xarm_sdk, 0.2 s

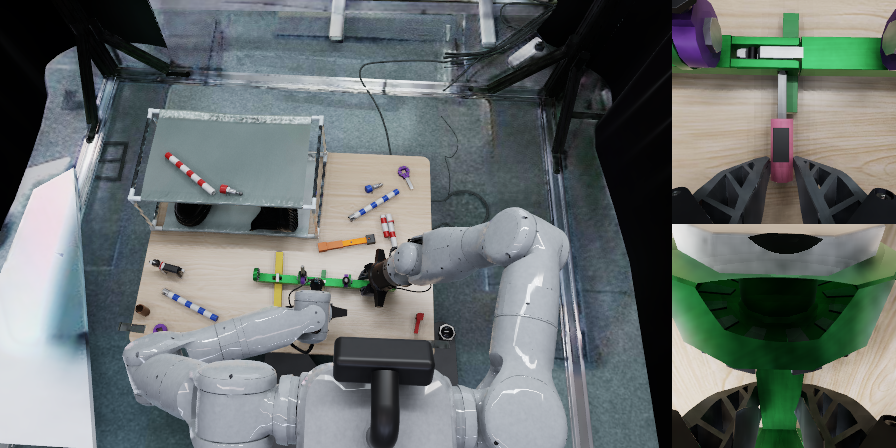R 338 9 25, 0 48 -88, -100 1 1, 22. L 263 115 29, 27 -1 -96, -1 -100 1, 14. Camera -23 53 1304, 38 2 -92, 5 -100 0
right.set_servo_cartesian([338.0, 9.3, 25.3, 179.6, 28.6, -91.0])
right.set_gripper_position(238)
left.set_servo_cartesian([262.9, 115.0, 29.0, 179.5, -15.6, -0.2])
left.set_gripper_position(155)

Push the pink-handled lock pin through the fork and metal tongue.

right.set_gripper_position(98)
left.set_servo_cartesian([260.9, 115.3, 28.8, 179.5, -15.7, -0.4])
left.set_gripper_position(0)
